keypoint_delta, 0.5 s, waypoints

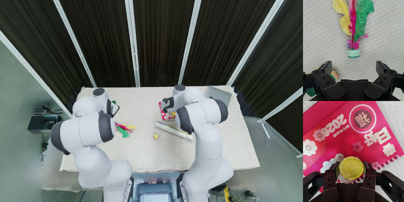R 182 1192 666, 0 100 0, 92 0 -40, 44. L -314 1113 577, 0 100 -1, -45 0 -89, 85. Camera 1227, -1 84 55, 100 1 0

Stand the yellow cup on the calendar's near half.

R500502501530499487468499514 L500500500502500504498500496
